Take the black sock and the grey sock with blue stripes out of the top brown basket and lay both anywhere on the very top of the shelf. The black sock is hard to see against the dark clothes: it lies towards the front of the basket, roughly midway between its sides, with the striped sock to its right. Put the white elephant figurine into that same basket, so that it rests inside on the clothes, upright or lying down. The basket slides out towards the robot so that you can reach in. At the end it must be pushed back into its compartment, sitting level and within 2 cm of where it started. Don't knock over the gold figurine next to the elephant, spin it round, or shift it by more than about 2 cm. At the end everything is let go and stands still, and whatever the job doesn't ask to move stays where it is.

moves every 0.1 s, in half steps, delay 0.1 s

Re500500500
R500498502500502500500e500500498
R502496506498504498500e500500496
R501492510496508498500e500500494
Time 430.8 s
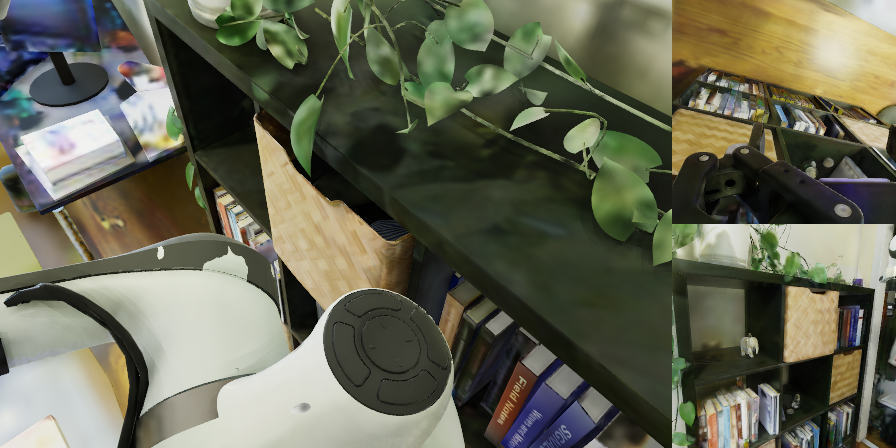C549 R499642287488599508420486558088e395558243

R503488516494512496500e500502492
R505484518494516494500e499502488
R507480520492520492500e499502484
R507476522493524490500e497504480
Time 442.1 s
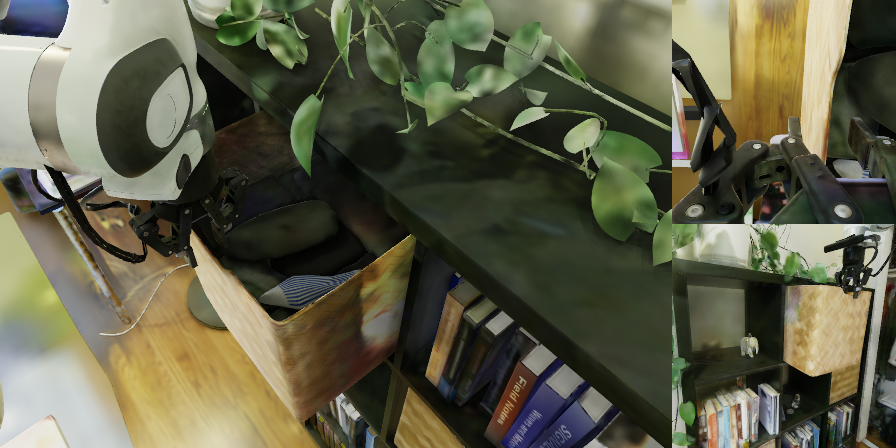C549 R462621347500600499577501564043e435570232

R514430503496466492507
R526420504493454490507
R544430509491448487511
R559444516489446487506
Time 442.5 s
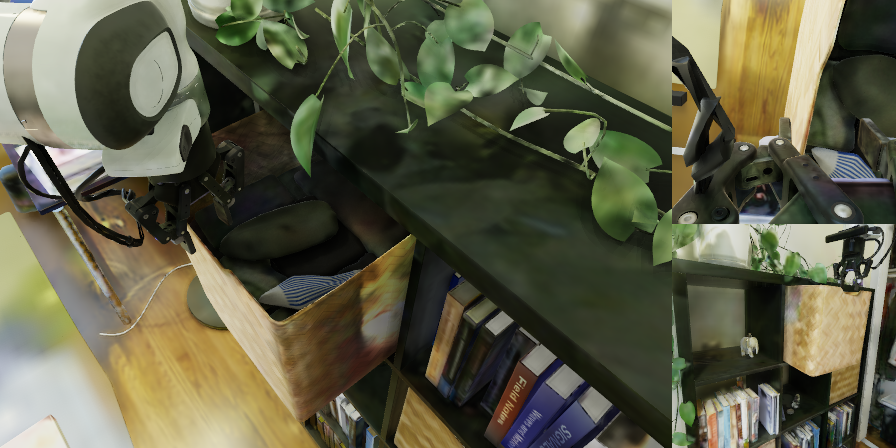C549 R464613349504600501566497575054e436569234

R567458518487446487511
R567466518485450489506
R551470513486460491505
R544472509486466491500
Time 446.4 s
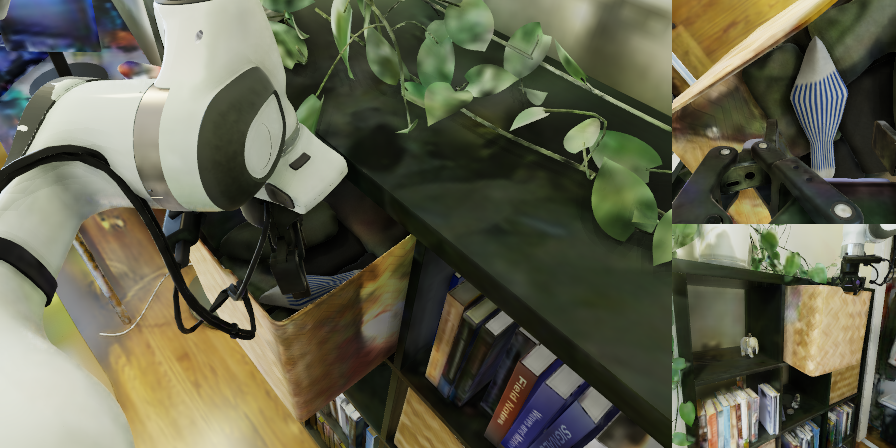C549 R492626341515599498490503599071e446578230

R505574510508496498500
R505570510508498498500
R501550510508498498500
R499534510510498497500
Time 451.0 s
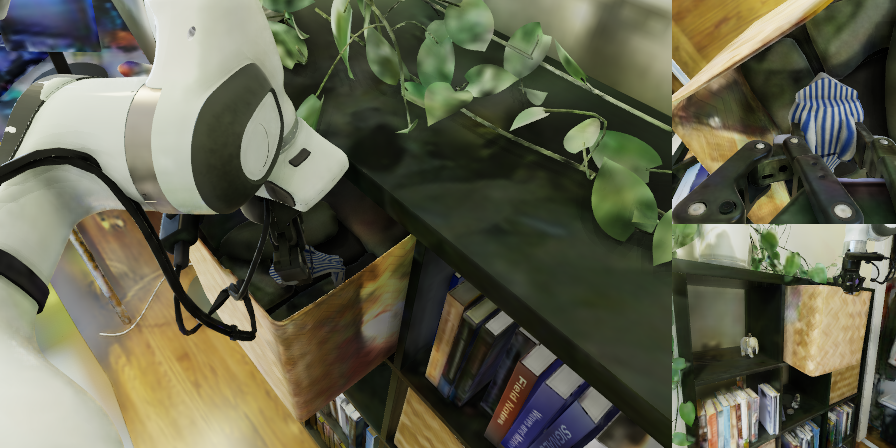C549 R492622342516599502488500599037e445578229

R502392498502494496490
R506364498502494494490
R512350501500492492490
R534352504501490490490
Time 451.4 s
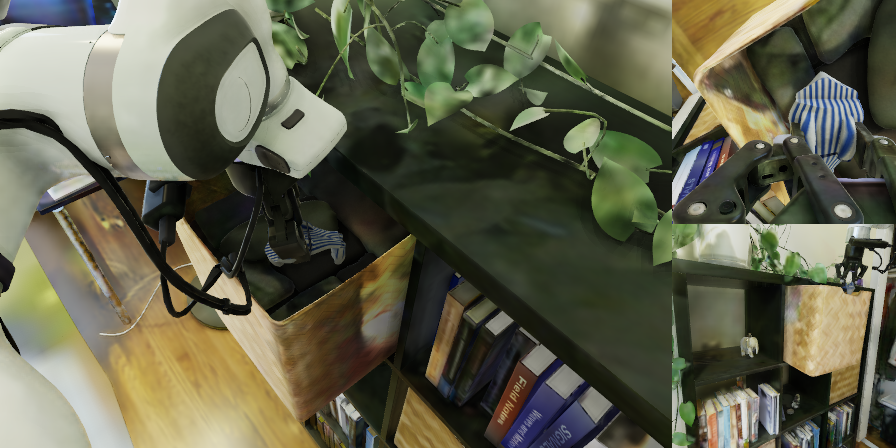C549 R492608341518598505485497599037e444576230

R554360507499488488490
R580372509499486486490
R602380508499486486490
R612408507499488484490
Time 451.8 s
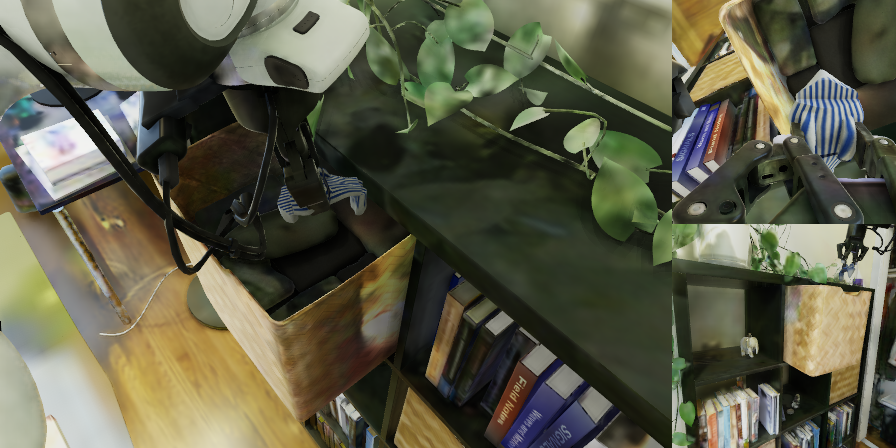C549 R499588341522597510477496597037e442573236

R612428503499490484490
R604444500499490484490
R604460500499490486490
R606470502501490484490
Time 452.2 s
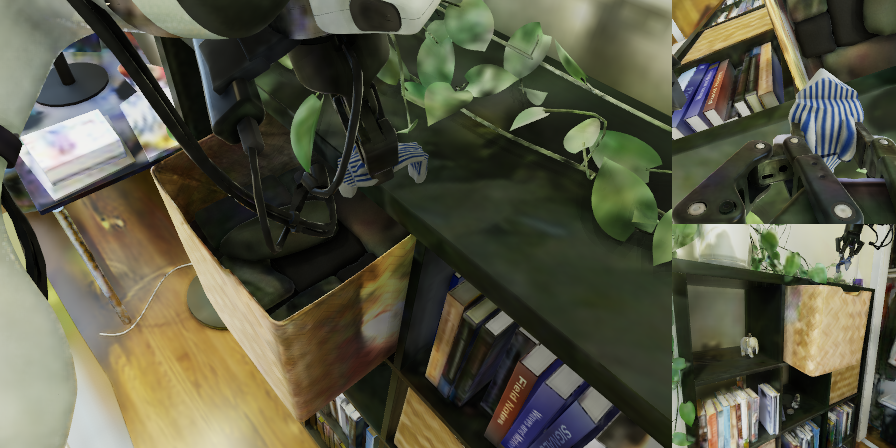C549 R514579341526596512470496595037e443571244

R610478504501492484490
R586480509501494486490
R588482509503494486490
R591480511505492484490
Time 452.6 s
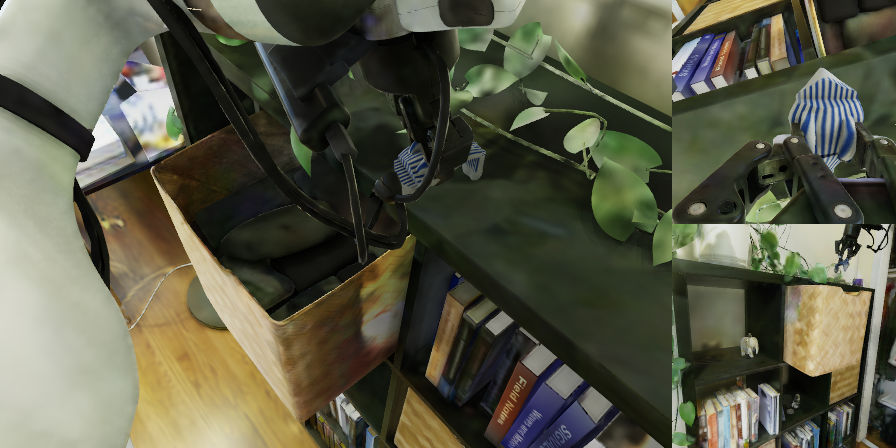C549 R527578339529595513466497594037e446573249

R606480510505490484490
R585484511505492486490
R589488513505490488490
R595488516507490486490
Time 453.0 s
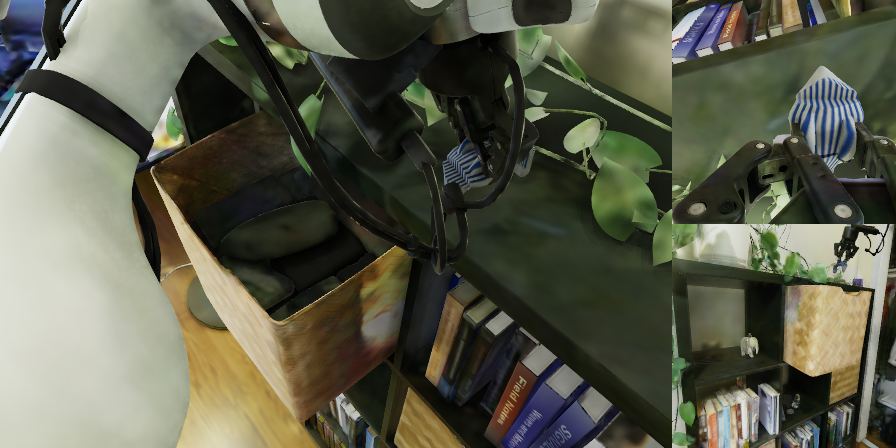C549 R540577338533593515461499592037e449575253

R607486514507490486490
R585488515507492488490
R585500523507492490490
R588508529507492488490
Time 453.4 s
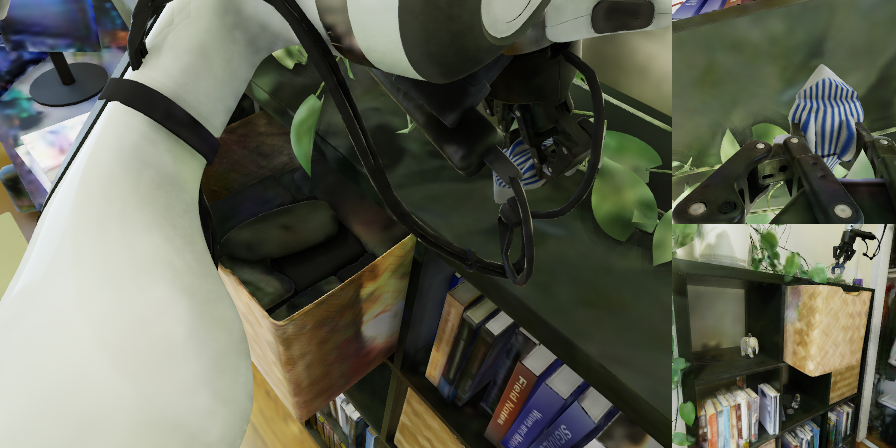C549 R550577338535592518458499591037e452578258

R582508529505494488490
R566528528505496490490
R549544527504498492490
R521554509502500492490
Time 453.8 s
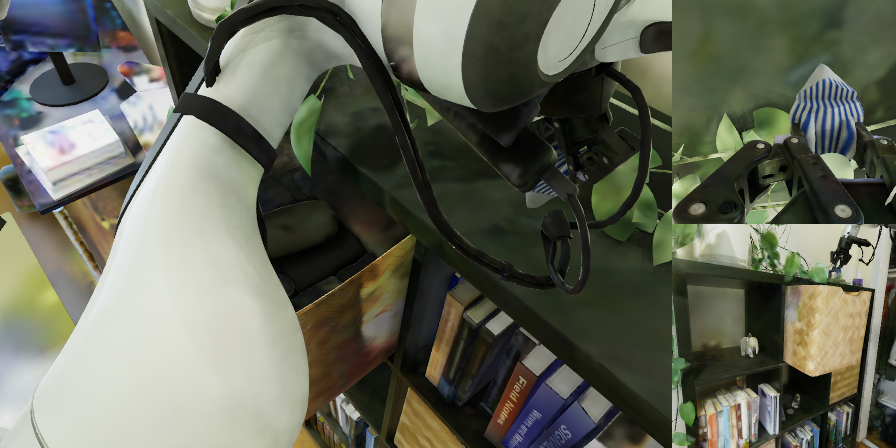C549 R559581341536591520455498589037e456581262

R504558496502500492490
R493546490502502492490
R483538489502502492490
R478534495504504492490
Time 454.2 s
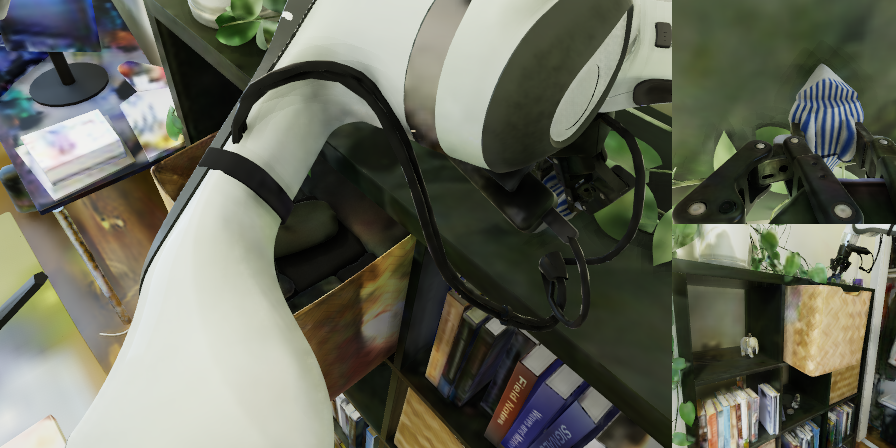C549 R561590339536591520454499589037e458583254

R476532501504502494490
R478536503504502496490
R484532507504502496490
R487524509506502496490
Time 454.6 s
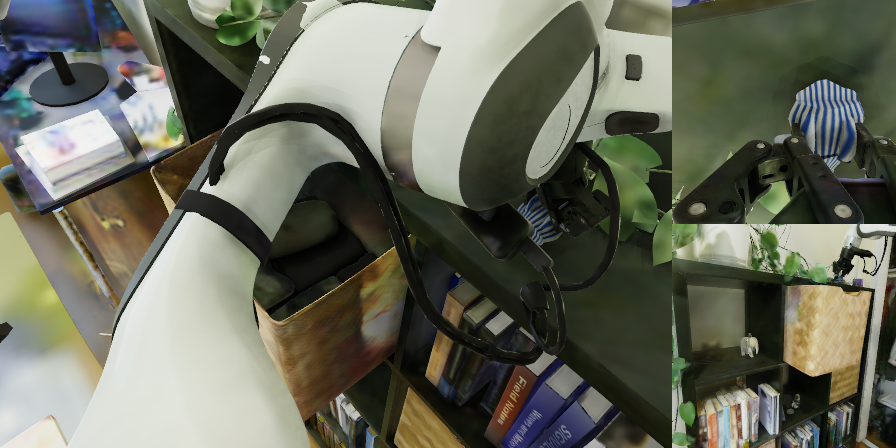C549 R557594336538591519454501589037e456582246

R487518509506502496490
R489514509508502496490
R489514509508502496490
R493510510508502496490
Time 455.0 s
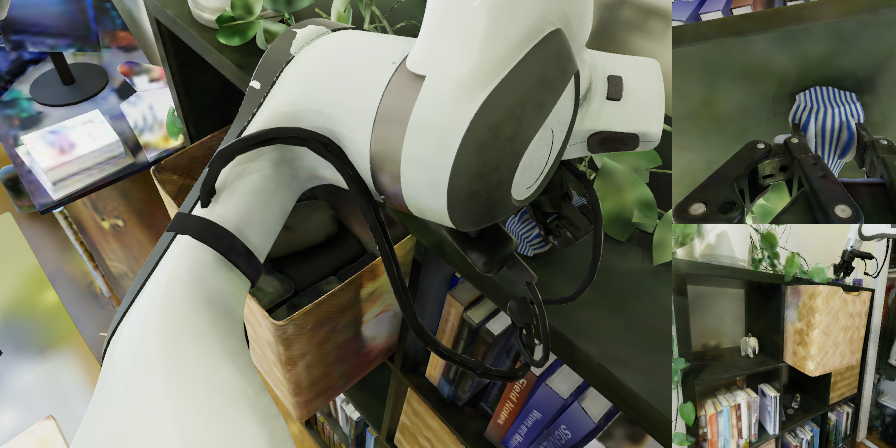C549 R556597335538591518454501589037e455582242

R495508512506502496515
R495506512506502498515
R497506514506502498530
R497504514506502498523
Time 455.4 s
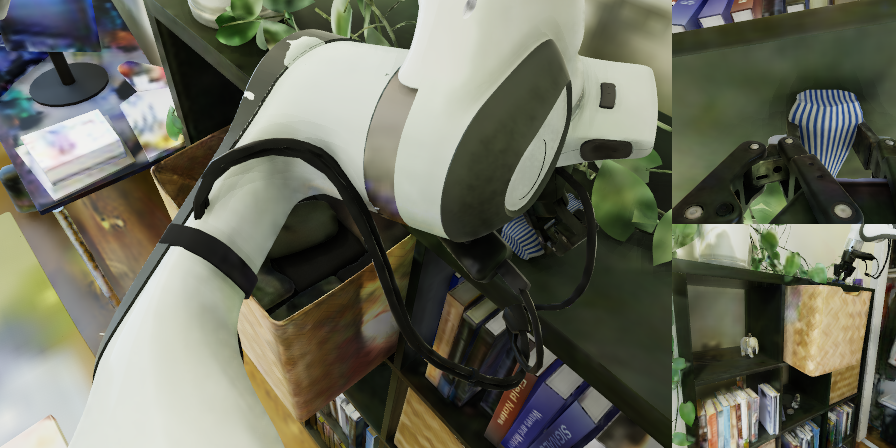C549 R555598335538590519454501589052e455582240

R499500514506502498515
R501498510506502496506
R502498506
R504498502
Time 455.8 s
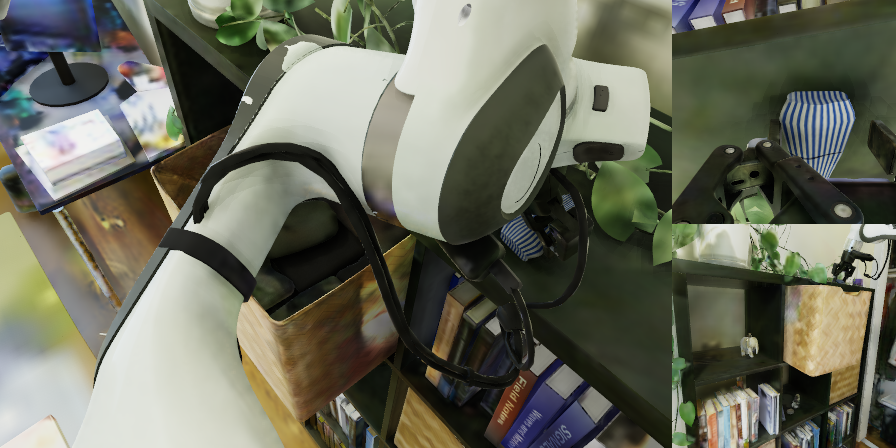C549 R554598336539590521455499589066e455583239

R504500500
R504500500
hold
hold
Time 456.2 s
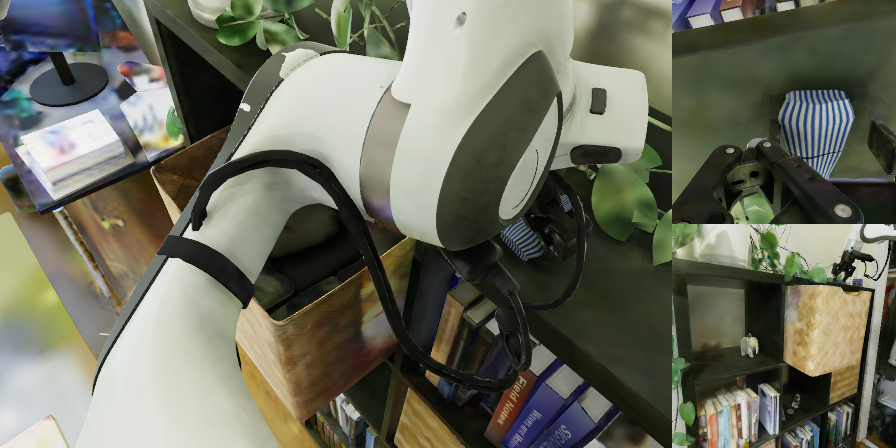C549 R555598336539589521455498589066e455583239

hold
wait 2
R498488498
R494476494
R483450487
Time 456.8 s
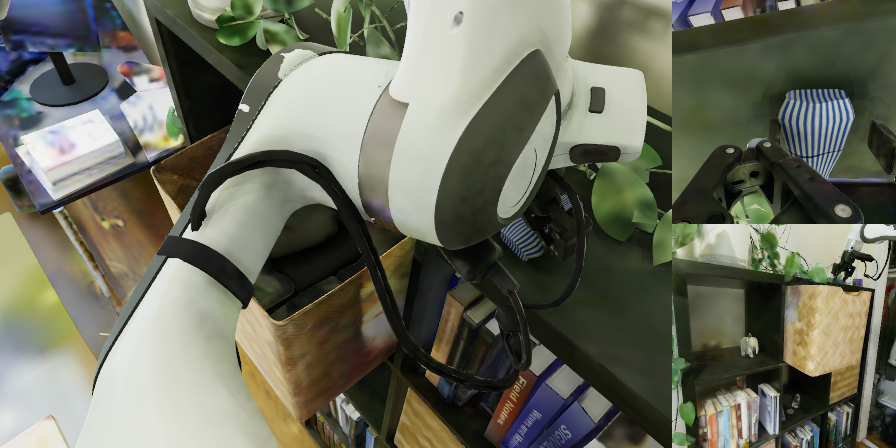C549 R555598337540589521455499589066e455583238

R473428480
R449426483496500506500
R428434492492500508500
R434456496492500508500
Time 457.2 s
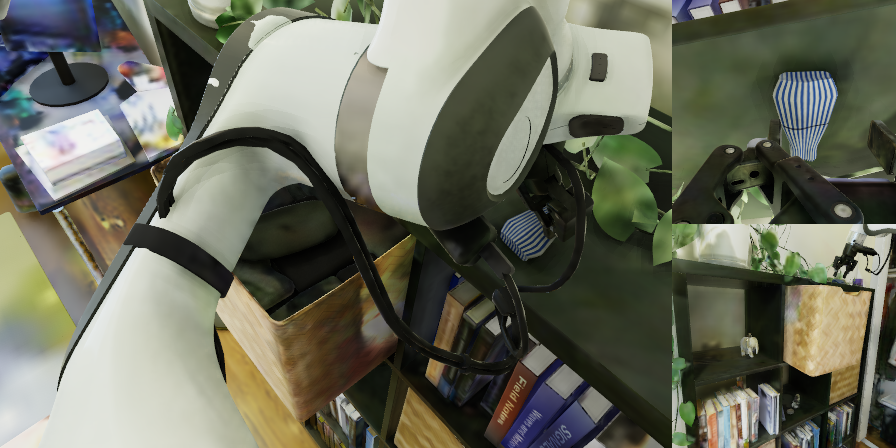C549 R551589336541588524454497589066e454581238

R425476508489502509500
R417492513489502511500
R407502521489502513500
R398506524489504511500
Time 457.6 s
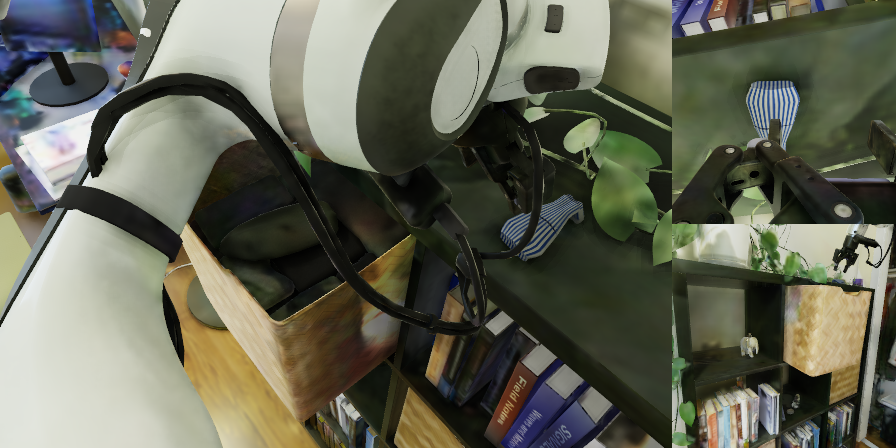C549 R541584339538590523454497589066e451579240

R396508524487504511500
R397510522487504511500
R397512522487504511500
R399512522487504511500
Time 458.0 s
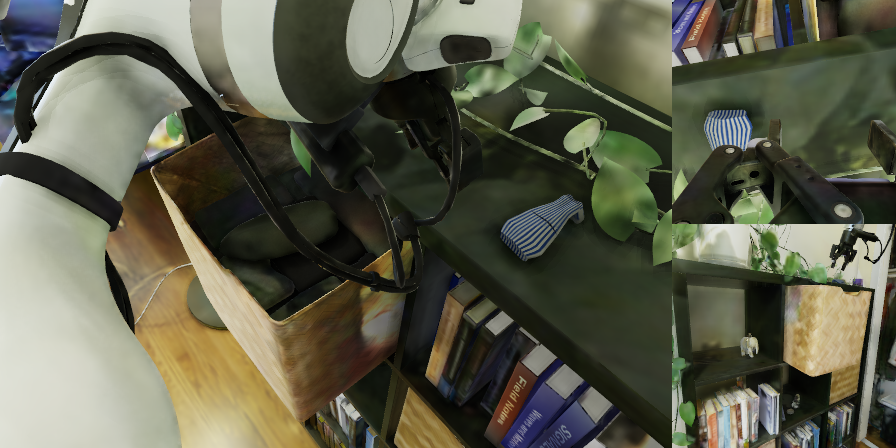C549 R528584346535591522454497589066e448576241

R399512520487504513500
R399516520487504513505
R399518520487504513505
R401518522489502511505
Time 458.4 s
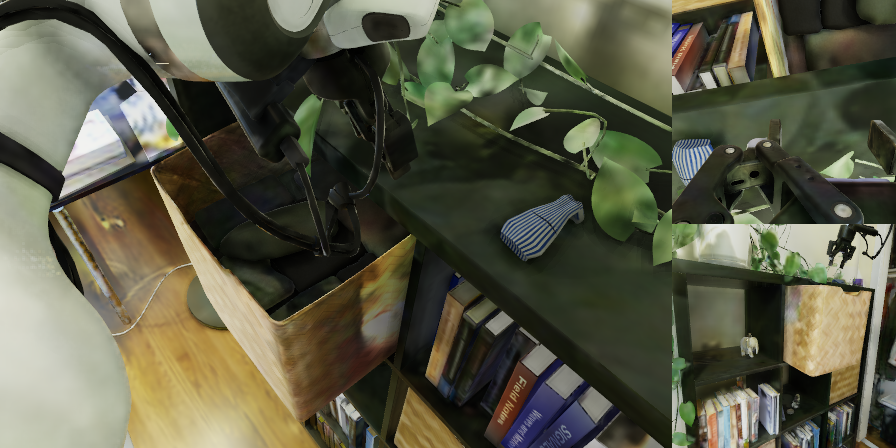C549 R514584351531593519454497589069e446574242

R401530520489502511507
R403540516487502513507
R407550511487504513505
R409558507487504513507
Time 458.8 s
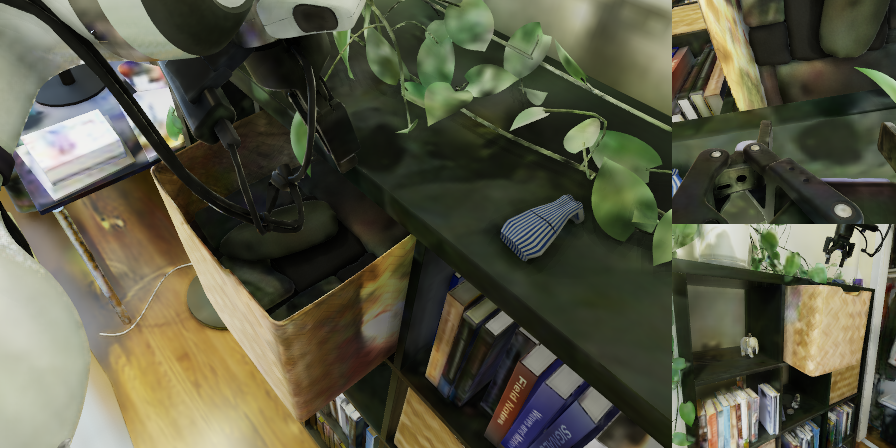C549 R500587356528594518454497589078e444572243

R412564505489504513508
R414566503489502513505
R436554496491502512500
R442550497493502512500
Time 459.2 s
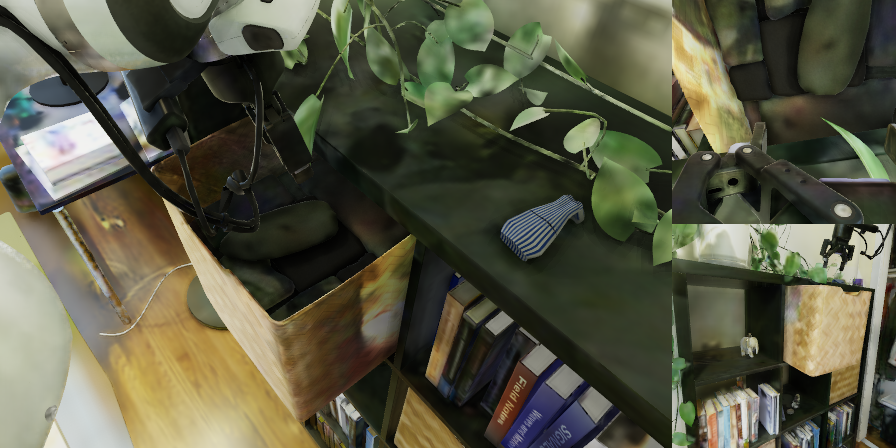C549 R489594359525596514455499589086e443572242

R446546499495502512500
R448544501495502512500
R452542501495500512500
R458536502497500510500
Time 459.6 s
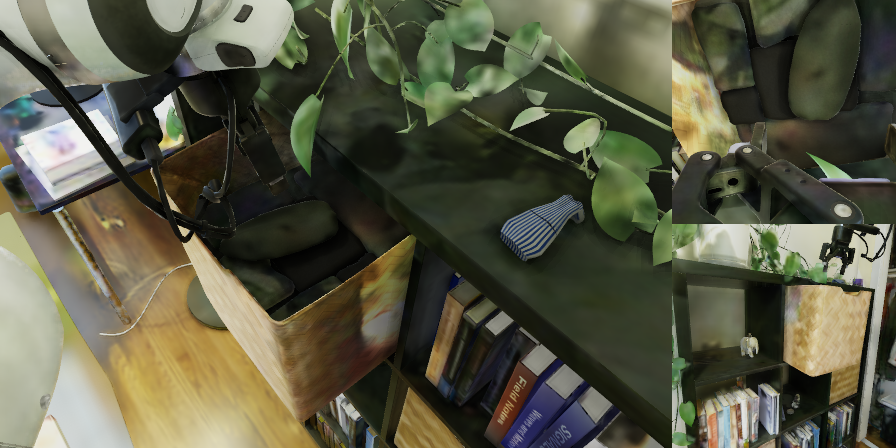C549 R482599360523597511456500590086e443572242

R464532502497500510500
R468528500499500510500
R472526498499502510500
R472526498497502510500
